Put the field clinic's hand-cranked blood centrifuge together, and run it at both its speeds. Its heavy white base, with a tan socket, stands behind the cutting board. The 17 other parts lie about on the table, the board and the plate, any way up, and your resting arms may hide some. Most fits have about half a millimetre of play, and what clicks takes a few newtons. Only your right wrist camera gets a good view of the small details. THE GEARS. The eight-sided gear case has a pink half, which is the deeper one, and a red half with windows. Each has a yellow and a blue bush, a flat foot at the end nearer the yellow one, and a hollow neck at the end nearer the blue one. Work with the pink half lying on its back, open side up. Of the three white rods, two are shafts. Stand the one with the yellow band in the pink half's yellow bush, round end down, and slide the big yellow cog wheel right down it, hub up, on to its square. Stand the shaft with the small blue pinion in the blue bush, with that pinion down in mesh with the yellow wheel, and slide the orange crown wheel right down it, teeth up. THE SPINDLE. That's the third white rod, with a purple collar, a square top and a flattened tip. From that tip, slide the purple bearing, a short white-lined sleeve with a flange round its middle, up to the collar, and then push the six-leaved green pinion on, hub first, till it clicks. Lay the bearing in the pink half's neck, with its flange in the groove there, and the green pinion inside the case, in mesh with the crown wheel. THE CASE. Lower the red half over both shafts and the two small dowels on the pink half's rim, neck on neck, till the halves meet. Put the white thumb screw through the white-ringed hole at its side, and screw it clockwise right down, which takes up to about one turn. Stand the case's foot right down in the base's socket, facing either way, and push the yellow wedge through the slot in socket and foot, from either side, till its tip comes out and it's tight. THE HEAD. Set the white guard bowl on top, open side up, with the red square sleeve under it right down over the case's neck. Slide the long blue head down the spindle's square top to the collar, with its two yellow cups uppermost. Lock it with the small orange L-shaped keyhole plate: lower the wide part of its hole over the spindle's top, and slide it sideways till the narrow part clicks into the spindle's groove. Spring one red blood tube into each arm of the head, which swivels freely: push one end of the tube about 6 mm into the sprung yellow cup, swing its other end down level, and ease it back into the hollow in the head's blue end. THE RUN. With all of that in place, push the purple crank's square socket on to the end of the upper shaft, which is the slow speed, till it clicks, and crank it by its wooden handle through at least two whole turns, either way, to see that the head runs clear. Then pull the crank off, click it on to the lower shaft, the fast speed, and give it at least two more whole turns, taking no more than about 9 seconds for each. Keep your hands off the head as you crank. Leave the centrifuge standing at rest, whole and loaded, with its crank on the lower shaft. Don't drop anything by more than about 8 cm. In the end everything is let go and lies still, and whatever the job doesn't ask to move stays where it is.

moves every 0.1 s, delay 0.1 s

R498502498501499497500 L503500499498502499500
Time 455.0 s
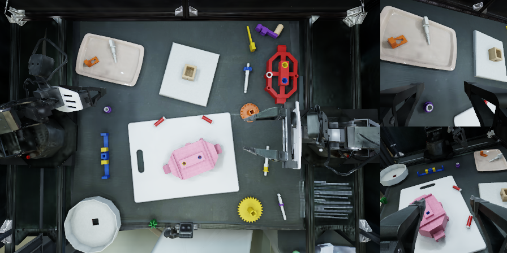C588 R533619250402519505508518598062 L432648283545576548411543515062

R496504497501498494500 L507499497496504497500
R490506493502496489500 L515498495493509494500
R484506491503495485500 L522496493489512492500
R482508489504494482500 L523495493488510491500
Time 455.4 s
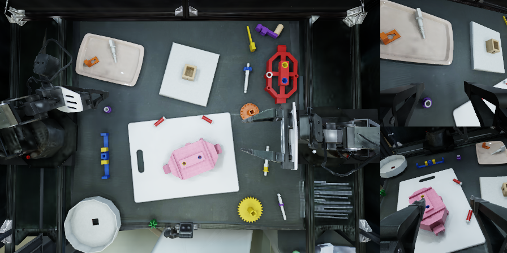C588 R532622249404528503508517598062 L434650281550578539413545521062

R487503492503495488500 L522491496490506490500
R487503491503494488500 L525489496489507489500
R485504490504493485495 L528489494487510488495
R482506487504492482495 L530489493485511487495
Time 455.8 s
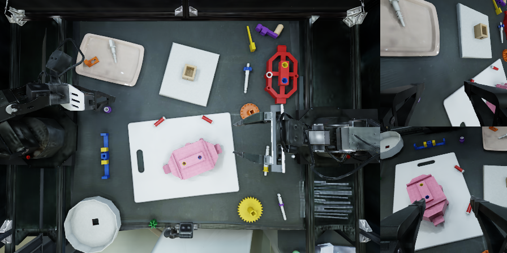C588 R528626246411546499505511599061 L440650277560577520421554528061

R482506487503492481495 L530489493484511487500
R482506487503492481500 L531488493484511487500
R482506488504491482500 L531488494485512488500
R483505487504491482500 L530488494486513488500
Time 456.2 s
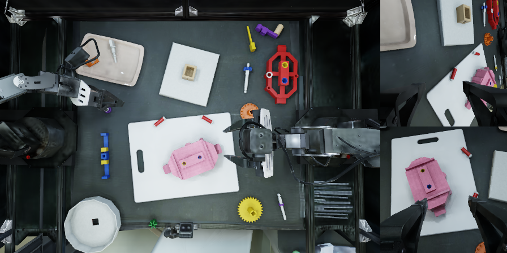C588 R523631243426567494499507600056 L449649274571571495433569529058

R483504487504491482500 L529489493487514488500
R483504487504491482500 L528489493487514488500
R483505487505490482495 L528489494487515489495
R482505487505490482495 L528489494487515489495
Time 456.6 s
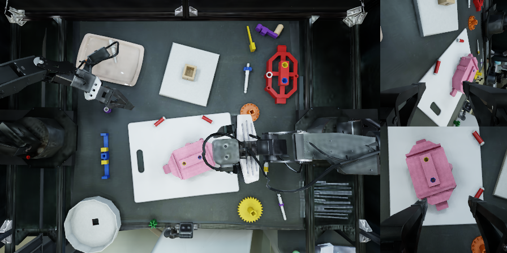C588 R518635239445583492490504599055 L458648270575559470447580526057

R482504487504490482500 L528488494488515488495
R483504487504490482500 L528488493488514488500
R482503488504490482500 L528488492488515488500
R482502487505490483500 L528488490488516488500
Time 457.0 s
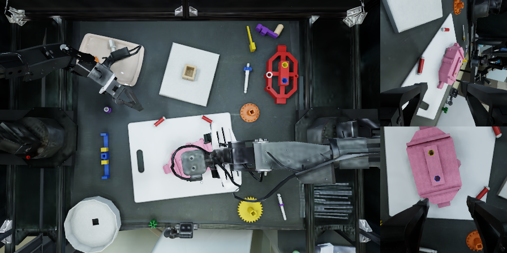C588 R513640236469595492481502598052 L466648268574544449460589520051

R482503486505490483500 L528488490488516488500
R482502486505490483500 L528488489488516487500
R483503487505491483500 L527487489488516487500
R483503487505491484500 L527487489488517487500
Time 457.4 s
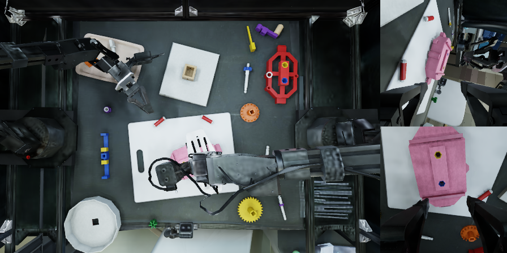C588 R508644232493600496471502596052 L474647265566526430473596510051

R486504489503493489500 L527486489488517487500
R490505491502494493500 L526486489488516487500
R494503494501496498500 L526486489488516487500
R496500496 L525486489489515487500
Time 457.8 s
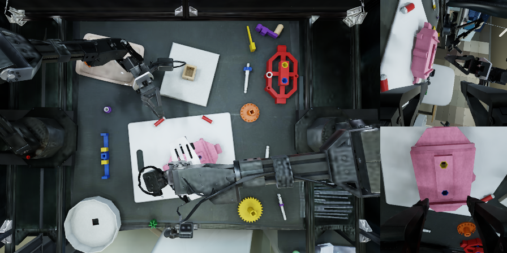C588 R504650229510599501465503594052 L483647261551504414486599496051

R496496496499498503500 L518485491492511490500
R497493497499498503500 L515485493493509491500
R498492497 L515485495494508492500
R499492498 L515485495494508492500
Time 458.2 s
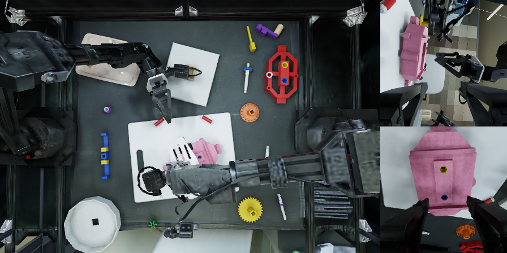C588 R503651229509600501465502594052 L488646259540491409492599487051

R499491498 L513484493495507492500
R500492497 L510485495497505493500
R499491498 L509485496497504494500
R500491497 L510485497497504493500
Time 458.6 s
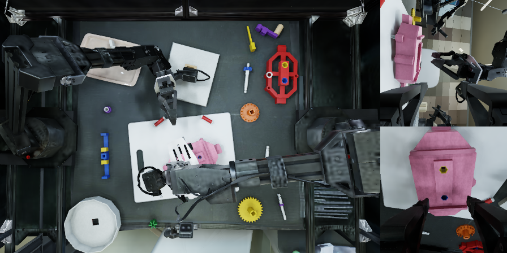C588 R503651229509600501465502594052 L491646258534485407495598482051

R499491498 L511485496496505493500
R499491498 L510484495497505493500
R499491498 L507484495498504494500
R500491497 L505484497499502495500
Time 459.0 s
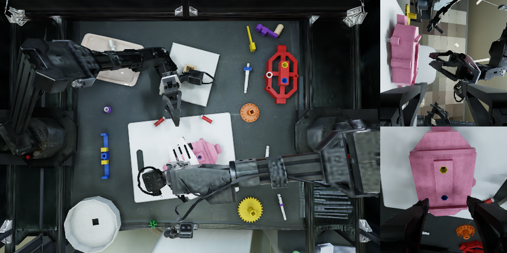C588 R503651229509600501465502594052 L493646257528480406497597478051

R499491498 L504485499500501495500
R500492498 L503485499501500496500
R500492498 L503485498501500496500
R500492498 L503485498501500496500
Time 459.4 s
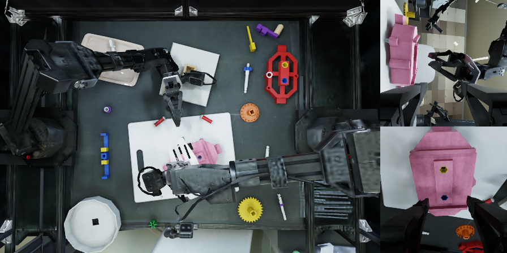C588 R503651229509600501464502593052 L493646257528479406497597477051

R500492498 L503485498501500496500
R500492498 L503485498501500496500
R500492498 L503485498501500496500
R500493498 L503485498501500496500
R499495498 L503485498501500496500
R500497499 L503485498501500496500
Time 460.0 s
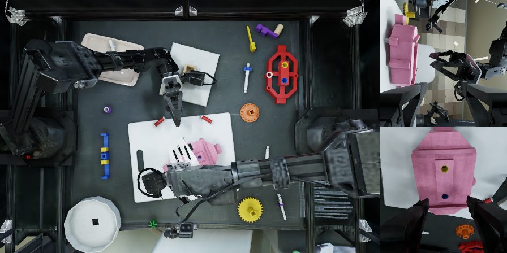C588 R503650229508600501464502593052 L493646257528479406497597477051

L503485498501500496500
L503485498501500496500
L503486498501500496500
L502486499501500496500
L502486499501500496500
L502486499501500496500
L502486499501500496500
R500503500 L502486499501500496500
R500506500 L502486499501500496500
R500513499500500500493 L502486499501500496500
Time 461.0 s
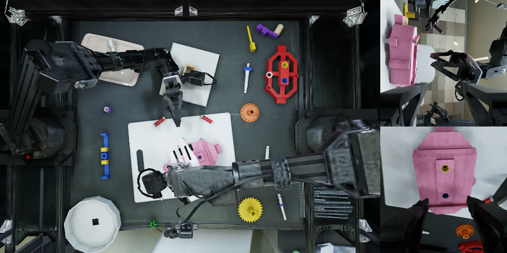C588 R503650229508600501463502593052 L493646257528479406497597477051

R500517498499500500493 L502486499501500496500
R500516498499500499495 L502488499501501497500
R501517499 L501491499
R502519499 L501495500
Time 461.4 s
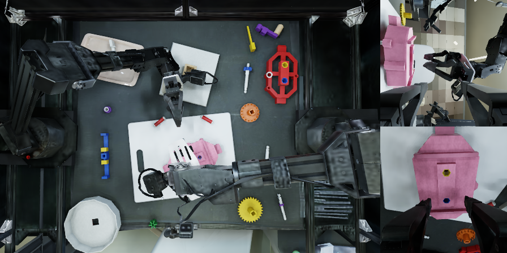C588 R503652228506600500463503593045 L494644257528479406500597478051

R502520500 L501497500
R502517500 L501497500
R502516500 L501497500
R502517500 L501497500
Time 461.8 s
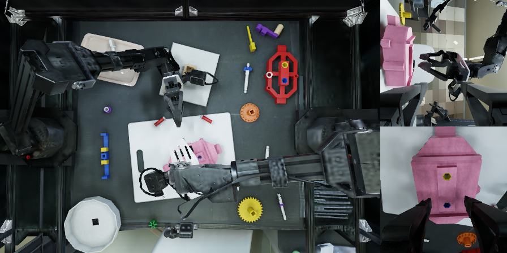C588 R503655228506600499463503593045 L494643256527479406500597478051

R502516500 L501497500
R502515500 L500497501
R502515500 L500498501
R502513500
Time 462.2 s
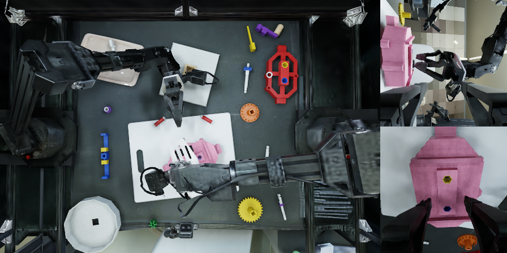C588 R503657228506600499463503593045 L494643256527479406500598478051

R502512500
R502511500500500498460
R502510500500500498460
R502510500500500498470
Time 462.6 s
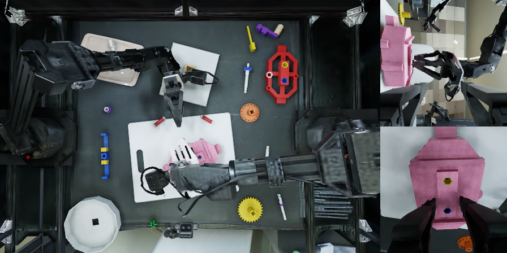C588 R503658228506600499463503593011 L494643256527479406500598478051

R502509500501500498489
R502509500
R502509501
R502509501
R502509501
R501509501
R501508501
R501507501
R501507501
R501507501
R501507501
R501506501
R501506501
R501507501
R501507501
R501506500
R501507501
R501507501
R501506501
R501506501500501498514
R501506500500501498508
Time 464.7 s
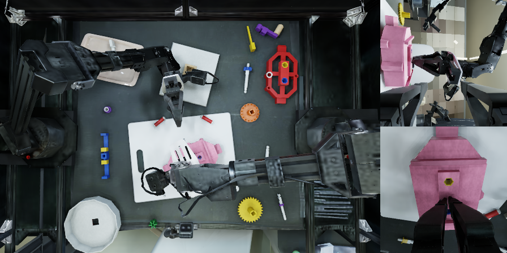C588 R503659227506600499463503593001 L494643256527479406500598478051

R500505501500501499521
R499505504500501499515
R499504504501501500527
R499503507501501500519
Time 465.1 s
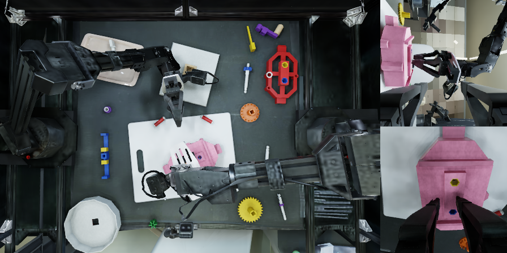C588 R504658226506600499462503592025 L494643256527479406500598478051

R499503507501501500513
R500502507
R500502506
R499502506
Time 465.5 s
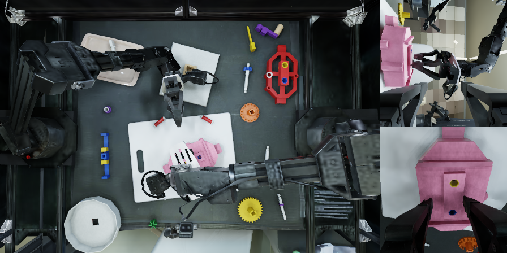C588 R504659226506600499462503592041 L494643256527479406500598478051

R500505506
R500507506500502498500
R500506505
R500505505
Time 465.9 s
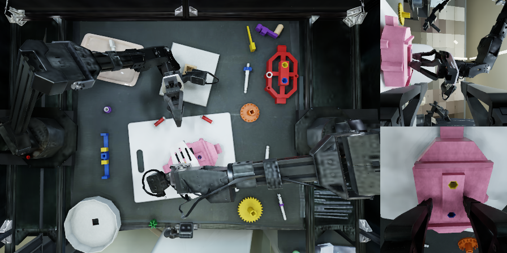C588 R504660227507600500462503592042 L494643256527479406500598478051

R499506505
R499506505
R500506505
R500506505
R500506505
R500506505
R500506505
R500506505
R500506505
R500506505
R500506505
R500506505
R500506505
R500506505
R500506505
R500506505
R500505505
R500505505
R500504505
R500504505
R500504505499502498460
R500504505499502498460
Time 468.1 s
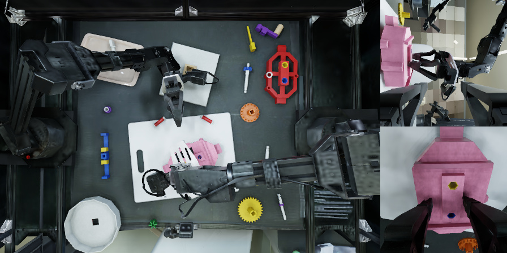C588 R503661227507600500462502593029 L494643256527479406500598478051

R501504502499501499472
R501504501500501499474
R501504501500501498474
R501504501500501498474
R501504501
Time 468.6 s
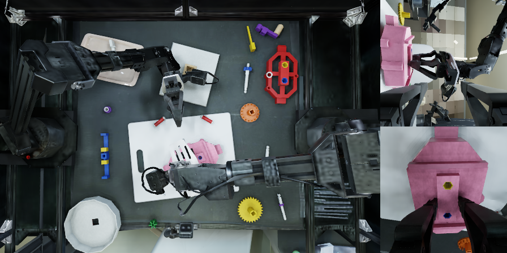C588 R503660228507600500463503593028 L494643256527479406500598478051

R501504501
R501504501
R501504501
R501504501
R501504501
R501504501
R501504501
R501504501
R501504501
R501504501
R501504501
R501504501
R501497501
R501490500500500499490
R499482501503500502490
R496475502507500505490
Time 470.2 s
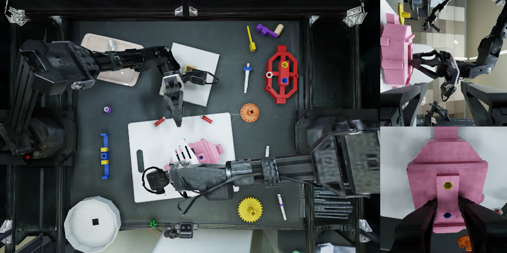C588 R504660228510600501463503593028 L494643256527479406500598478051

R493476502512500509490
R492478502516499513490
R493483502519498514490
R496486503520498513490
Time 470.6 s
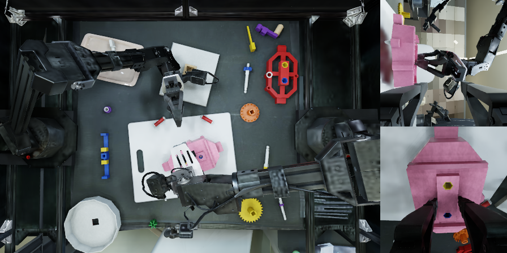C588 R503657229502599516464486592028 L494643256527479406500598478051

R496487504521498513490
R495486505520498513490
R495486506520498513490
R495486506521498513490
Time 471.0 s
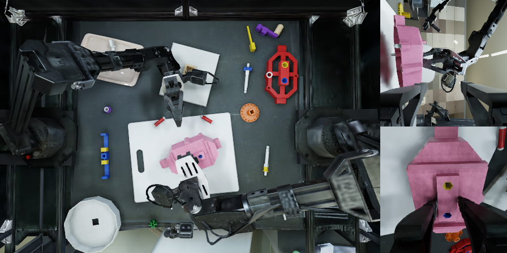C588 R503656230488590542466456583028 L494643256527479406500598478051

R495486506521498514490
R496487505521498513490
R496489506521499512490
R497492506522499511490
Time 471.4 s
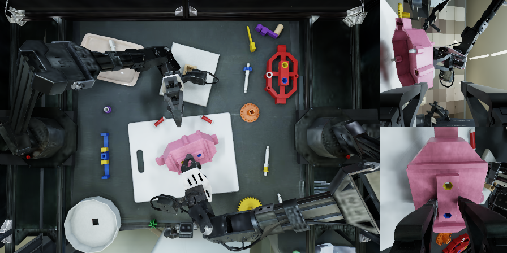C588 R501652231474574562474433570028 L494643256527479406500598478051

R498494506522499511490
R497493506522499511490
R497492506522499511490
R497492506522499511490
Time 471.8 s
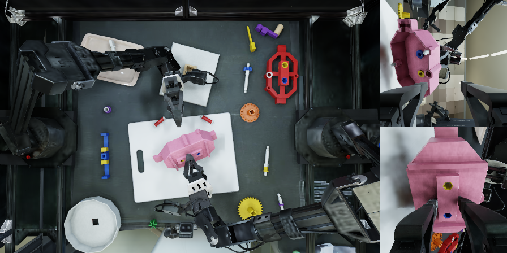C588 R501652233467556576481417553028 L494643256527479406500598478051

R497492505522499512490
R497492504522499512490
R498492504520499510490
R498492503517499509490
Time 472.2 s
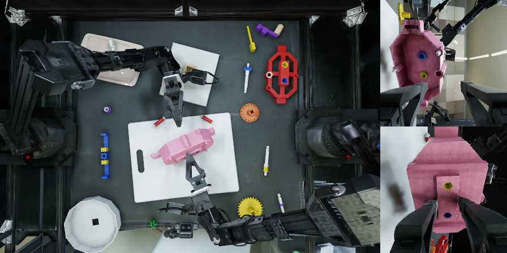C588 R500651234461532586492405531028 L494643256527479406500598478051

R498493502511499506490
R499494501506499504490
R499495501503499503490
R500495500
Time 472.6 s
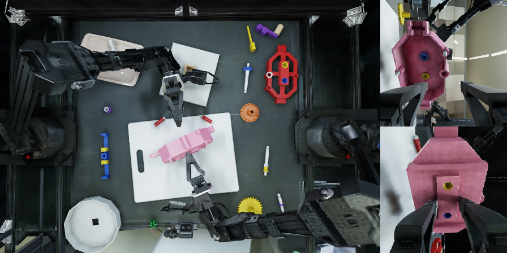C588 R500650235458520589496402521028 L494643256527479406500598478051

R500495500
R500496500
R500495500
R500495500
R500495500
R499495500
R499495500
R499495500
R500495500
R499495500
R499495500
R499495500 L501500496
R499495500 L503500493500499499500
R499495500 L506499484
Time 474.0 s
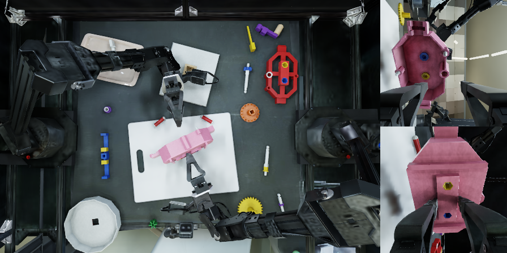C588 R500650235458520589497402520028 L494643256527479406500598478051

R500496500 L507499477499499498500
R500498500 L505499480
L504498482
L504498483
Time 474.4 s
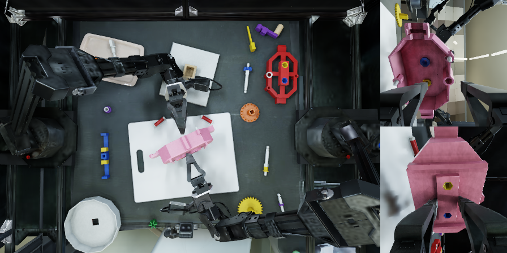C588 R500649235458518589498402519028 L497642251527478406502597478051

L503498486
L503498486
L502498488
L501498489
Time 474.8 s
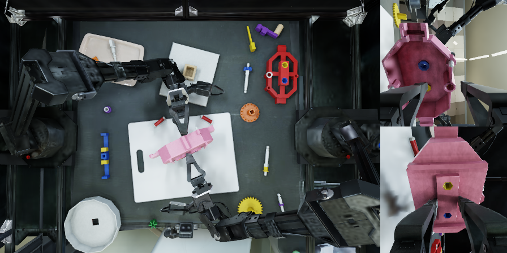C588 R500649235458518589498402519028 L498641247528478407503597478051

L500499491
L501498491
L501498491
L501498490
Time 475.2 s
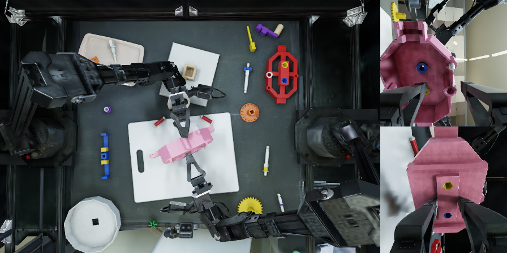C588 R500649235458518589498402519028 L499641244528478407503597478051

L500499491
L500500494
L499500497
L499500497500500499460
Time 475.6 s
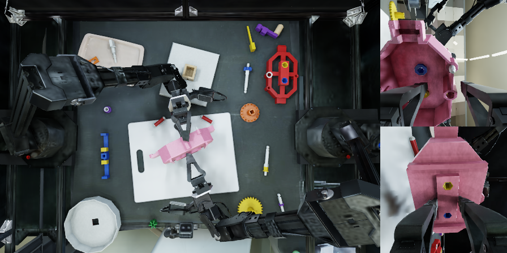C588 R500649235457518589498402519028 L500640242528478407503597478051

L499500498500500499460
L499500497500500499462
R499497501 L498507497500500501480
R499498502 L498507497500500501480
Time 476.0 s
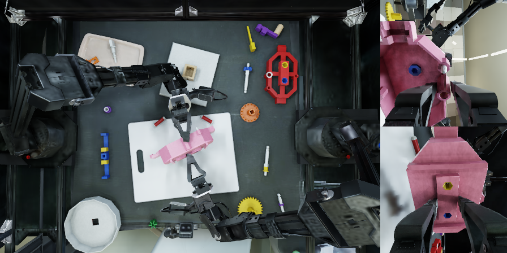C588 R500649235457519589498402520028 L500639242528477407504597477020

R499498501 L498507497501500501480
R499497501 L498507497
R499497501 L498506497
R499498501 L498506497
R499498500 L498507497
R499498500 L498507497
L498507497
L498507497
L498507497
L498507497
L498507497
L498507497
L498507497
L498507497
L498507497
L498507497
L498507497
R499499500500500500514 L498507497
R500500501500501500514 L498508498
R501500499500500500514 L499507498
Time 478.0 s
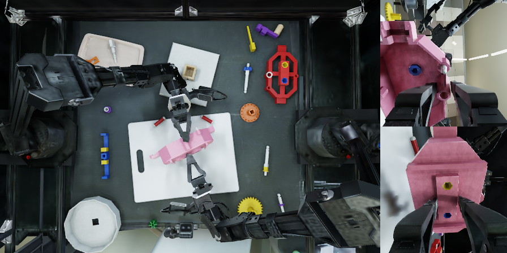C588 R500648235457517589499402518039 L500639242528478407504597478020

R502502498 L500505499
R508500486 L500504499
R514498473 L500503499
R519498467497503500500 L500504499
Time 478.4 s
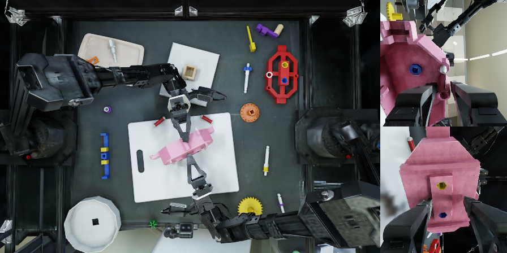C588 R500648234458516589499402518043 L500639242528477407505597478020

R523499465495504500500 L499505500
R525505475491508501500 L499503502
R525510487487511501500 L500500503
R525511497484515503500 L500500503
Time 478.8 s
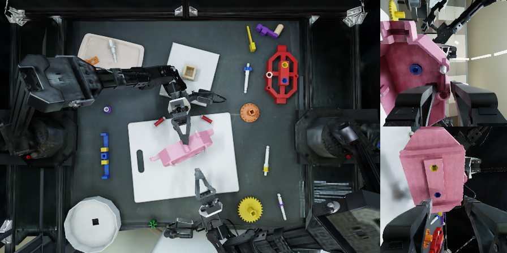C588 R507645224462519591503402522043 L499640241527479406504598479020

R525510500483517504500 L500499503
R525508500482518504500 L500499503
R524508502482518504500 L501499503
R524508503481518504494 L501499503
